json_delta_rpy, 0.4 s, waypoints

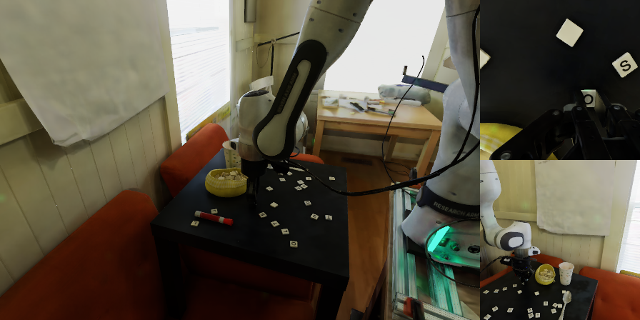R 476 61 16, -2 0 -100, -30 95 1, 17. Camera 206 666 520, 41 -78 -47, -88 -47 1

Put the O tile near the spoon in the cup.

{"arm": {"position": {"x": 13.7, "y": -16.2, "z": 84.0}, "rotation": {"roll": -0.2, "pitch": -0.3, "yaw": 0.0}, "grip": 0.00}}
